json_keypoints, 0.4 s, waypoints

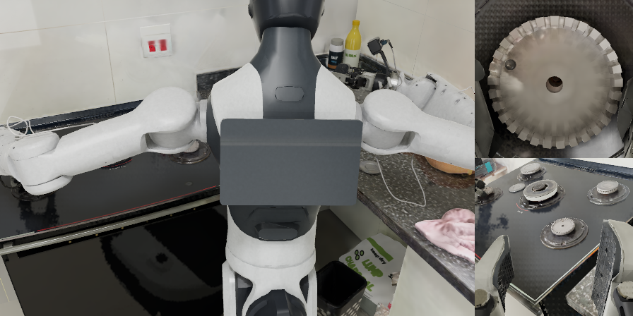R 310 -202 316, 42 91 7, 90 -40 -19, 48. L 272 708 1, 57 1 -82, 0 -100 -1, 71. Camera -937 144 856, 83 -4 -55, -5 -100 0
{"right": {"points": [260.4, -311.0, 307.4, 279.5, -188.6, 322.2, 341.0, -215.8, 309.2]}, "left": {"points": [204.1, 706.6, 99.7, 272.3, 662.8, 0.2, 271.9, 753.5, 1.5]}}

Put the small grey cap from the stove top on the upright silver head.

{"right": {"points": [260.3, -310.9, 307.3, 279.4, -188.5, 322.2, 341.1, -215.8, 309.1]}, "left": {"points": [204.4, 706.6, 141.8, 272.6, 655.3, 42.3, 272.3, 761.1, 43.8]}}
